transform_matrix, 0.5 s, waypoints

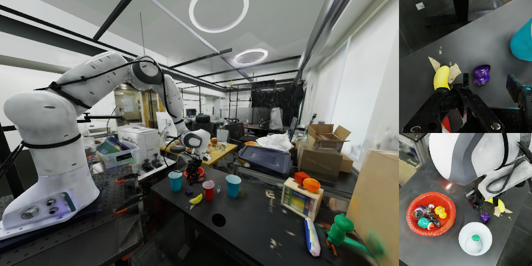R 493 4 98, -34 6 -94, 18 98 0, 56. Camera 175 -564 559, 57 80 -21, 81 -58 -1
matrix: -0.924 0.176 -0.340 0.493 0.165 0.984 0.059 0.004 0.345 -0.001 -0.939 0.098; gripper: 0.056

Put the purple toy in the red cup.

matrix: -0.935 0.086 -0.343 0.488 0.083 0.996 0.023 0.005 0.344 -0.007 -0.939 0.021; gripper: 0.050
